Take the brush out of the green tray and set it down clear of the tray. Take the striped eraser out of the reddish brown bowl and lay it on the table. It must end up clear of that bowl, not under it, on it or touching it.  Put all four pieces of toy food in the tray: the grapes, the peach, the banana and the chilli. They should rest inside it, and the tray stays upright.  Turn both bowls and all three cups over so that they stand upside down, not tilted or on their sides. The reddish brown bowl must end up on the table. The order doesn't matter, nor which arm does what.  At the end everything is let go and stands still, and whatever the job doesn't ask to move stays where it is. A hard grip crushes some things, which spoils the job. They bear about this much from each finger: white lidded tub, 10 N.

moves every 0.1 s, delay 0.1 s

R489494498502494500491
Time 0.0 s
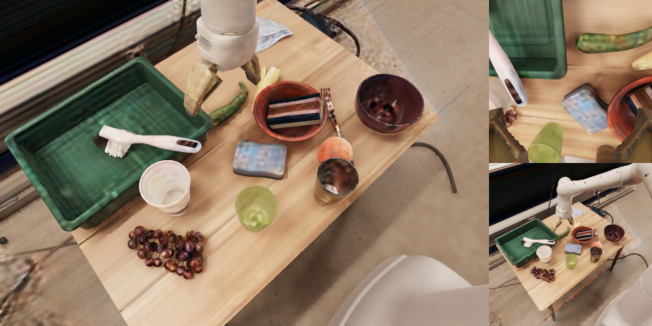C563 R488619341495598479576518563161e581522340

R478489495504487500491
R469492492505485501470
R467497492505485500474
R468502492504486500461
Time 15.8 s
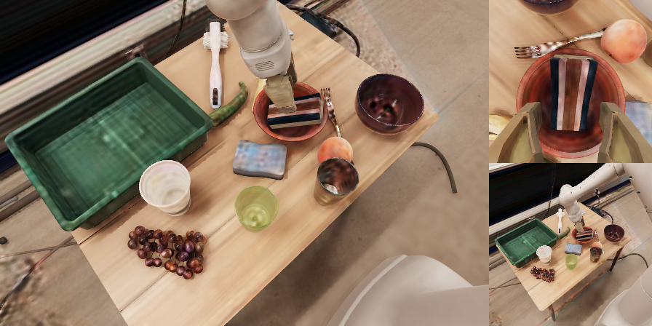C563 R522629353536593496489499401087e566509331

R502503499
R502502499
R502502499
R502502499
R502502499
R502502499
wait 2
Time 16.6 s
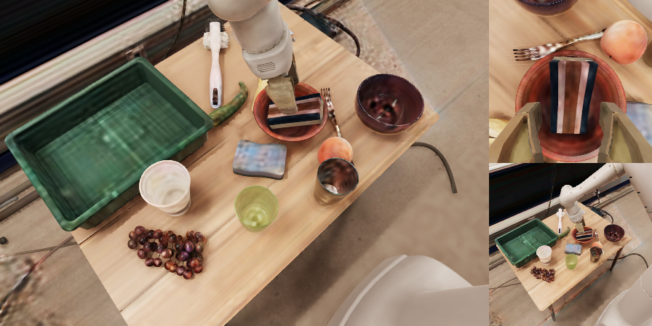C563 R523630353536593495488499401087e566510331

hold
R504510499499503500500
R507517498499506500500
R508517499500505499500
R505510500
R504508500500501500500
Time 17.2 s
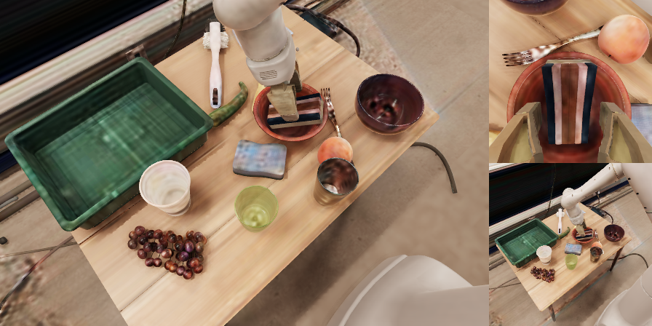C563 R525635352536593492482499402087e566512333

R504509500
R505509500
R504507500500501500500
R503505500
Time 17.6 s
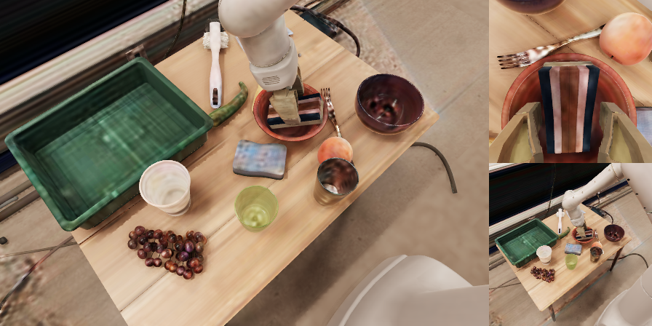C563 R526638352535593492481498402087e566513333

R502505500
R502505500
R503505500
R502504501
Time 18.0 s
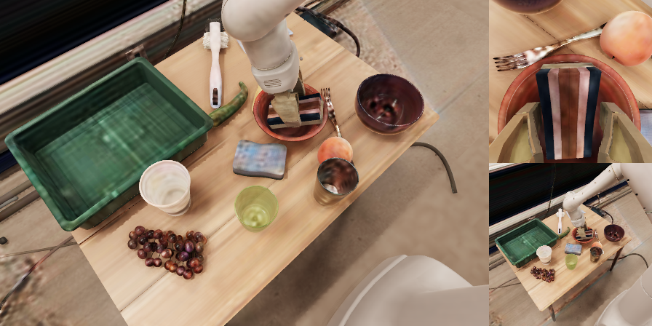C563 R527640352535593491480498402087e566514334

R501503501500501500460
R500502501500501500460
R500500501500500500460
R500500500500500500460
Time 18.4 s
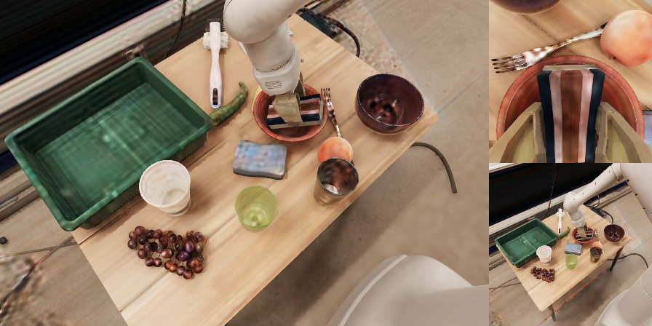C563 R527641352535593491480498402071e566515334

R500500500500500500460
R500500501501500500460
R501487503
R501475506
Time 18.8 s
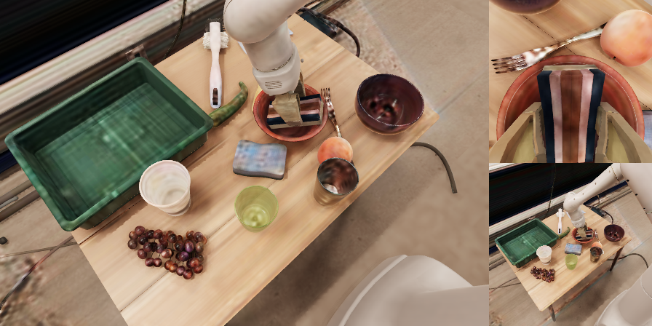C563 R528641352535593491479498402071e567514334

R501467517499492504490
R503466528498485508490
R506472534499486508490
R507480535500488507490
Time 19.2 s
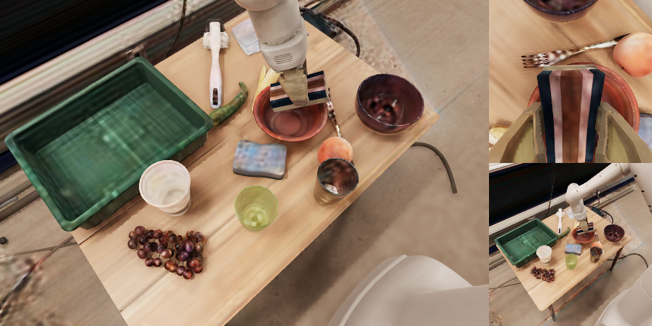C563 R528630359531595493495495400071e573509333

R505489521500493504490
R505492523500493504490
R504493530499489506490
R508496536499489507490
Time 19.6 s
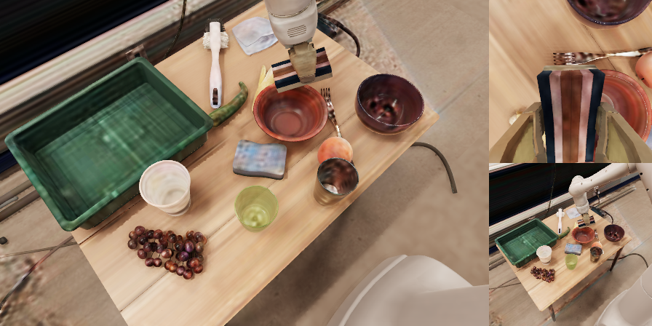C563 R530625369524597496511493401071e580508334

R510499536499488506490
R509502535499488506490
R508504535499489506490
R509508534498489506490
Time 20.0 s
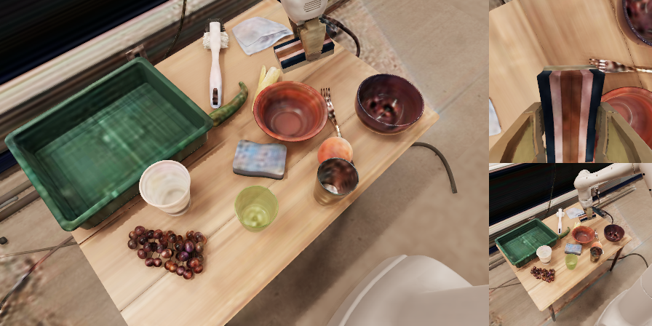C563 R532625383515599497530493405071e586511337

R509510534498488506490
R509514531498488506490
R509517530499489506490
R508522527499489506490
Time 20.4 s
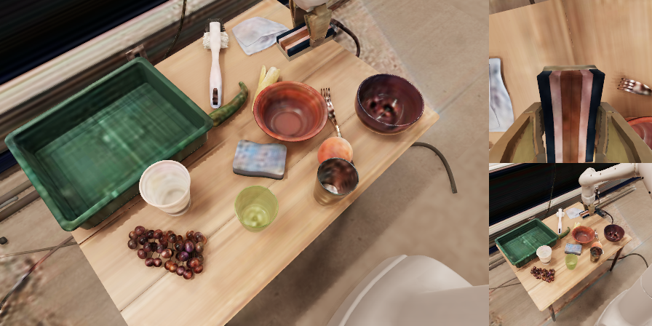C563 R534629396506600497549494413071e590518341

R507526524498488506490
R506527517498489506490
R505525511498492505490
R503520507498493504490
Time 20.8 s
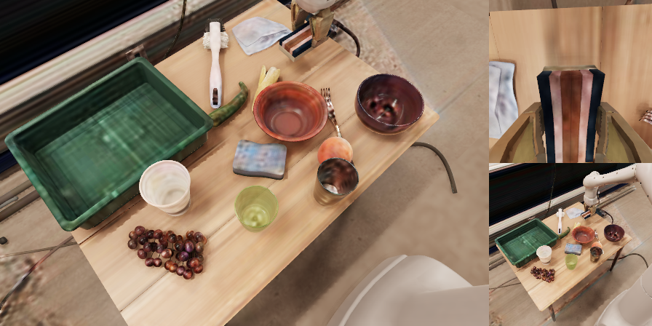C563 R536639405498600495563497423070e593526346

R501512504499496502490
R501510502
R500510502
R501510502500499501490
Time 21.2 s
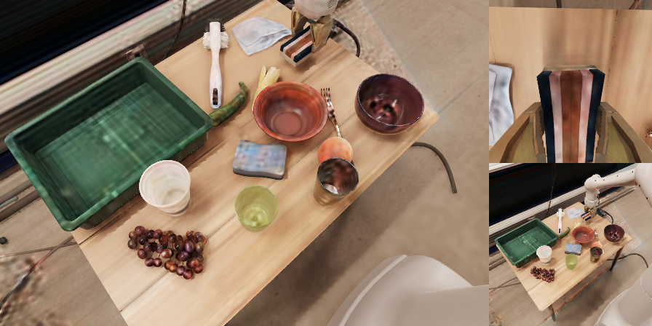C563 R537644406496600493567498426070e594531348

R501508502
R501506502500499500490
R500505502
R500505502
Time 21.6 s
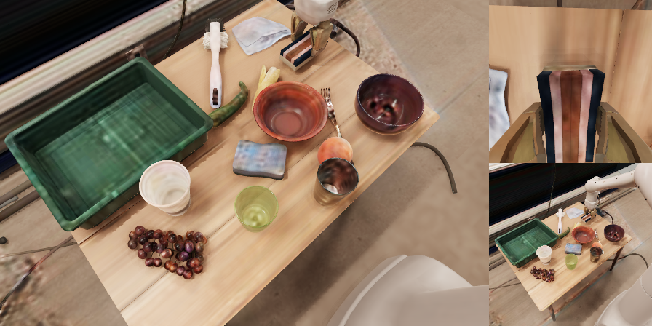C563 R537647407495600493568498427070e594533349

R500505502501499500490
R499505502
R500503501500499500524
R500502500500499500524
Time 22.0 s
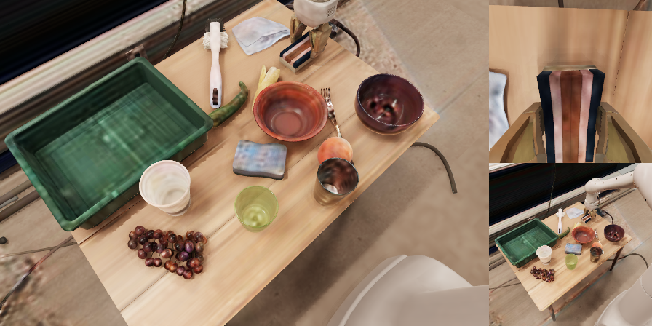C563 R537649407495600493568498427072e594534349

R500500501500499500520
hold
hold
hold
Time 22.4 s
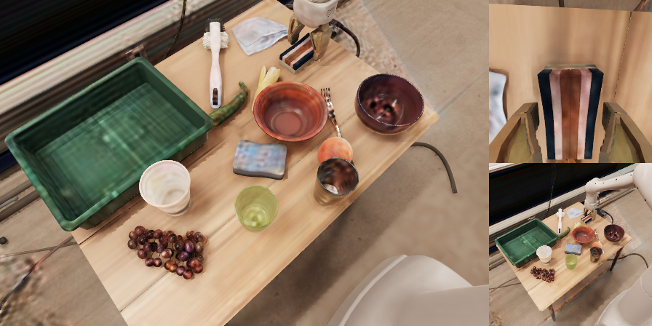C563 R537650407495600493569498428093e594534349

hold
R501486501
R501471501
R494462497500497502500
R488463491499493503500
R483476484498491502488
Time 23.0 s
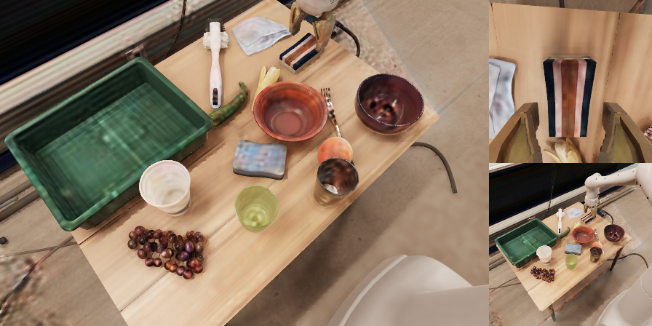C563 R536640406495599492572498430093e595530348

R479488480498492502488
R475495476497492502485
R475495476498491502491
R475496477498491502487
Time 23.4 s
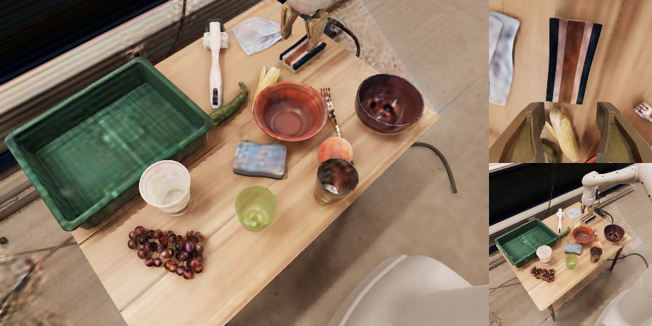C563 R529636397493599487579497439077e594527346

R475497478498492503491
R484498486499495502495
R487498488499496501500
R485499486499495501500
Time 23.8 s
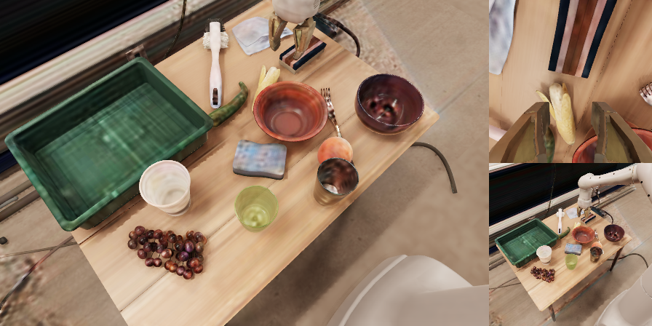C563 R522636390492598484585498447066e592526345

R484499485499494501500
R489499491499496501500
R492501493499497501500
R493504493
